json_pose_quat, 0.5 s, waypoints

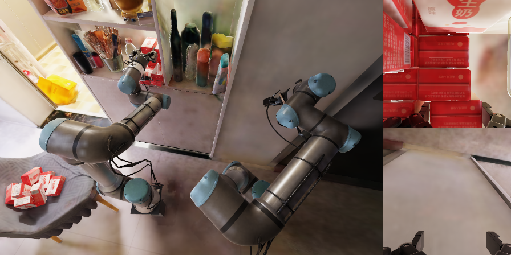R 377 -362 432, 50 1 -87, 1 100 2, 87. L 680 303 537, 99 -15 0, 15 99 0, 73. Camera -191 44 1056, 56 1 -83, 2 -100 1
{"right": {"position": [0.377, -0.362, 0.432], "rotation": [0.257, 0.006, 0.966, 0.007], "gripper": 0.087}, "left": {"position": [0.680, 0.303, 0.537], "rotation": [0.706, 0.050, 0.704, -0.053], "gripper": 0.073}}

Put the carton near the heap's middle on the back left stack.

{"left": {"position": [0.531, 0.379, 0.538], "rotation": [0.693, 0.054, 0.719, -0.029]}}
